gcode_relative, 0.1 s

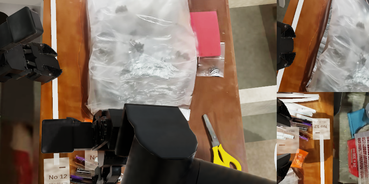R 301 70 40, -4 31 -95, 99 15 1, 59. L 476 186 17, 23 -48 -85, -91 -42 0, 0. Camera 187 -21 917, 27 3 -96, 11 -99 0

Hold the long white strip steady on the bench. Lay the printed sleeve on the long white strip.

T1 G91 G1 X-2.5 Y9.4 Z0.3 A0.2 B0.3 C0.5 S48.0
